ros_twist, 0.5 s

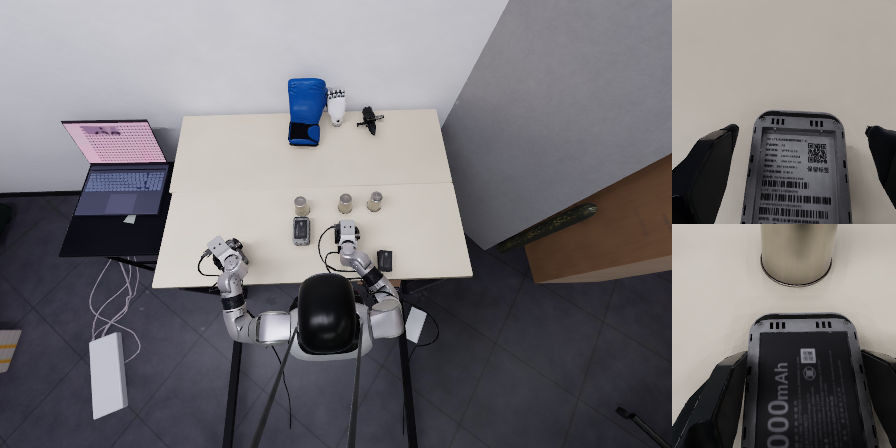R 350 -73 23, 81 -3 -59, -3 -100 1, 63. L 282 373 83, 64 50 -59, 62 -78 0, 73. Camera 0 -15 1006, 35 -2 -94, -6 -100 0

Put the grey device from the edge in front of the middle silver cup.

right_twist: {linear: {x: 0.036, y: -0.003, z: -0.019}, angular: {x: 0.00, y: 0.00, z: 0.00}}
right_gripper: {position: 0.052}
left_twist: {linear: {x: -0.004, y: -0.001, z: -0.015}, angular: {x: 0.03, y: -0.01, z: -0.14}}
left_gripper: {position: 0.073}
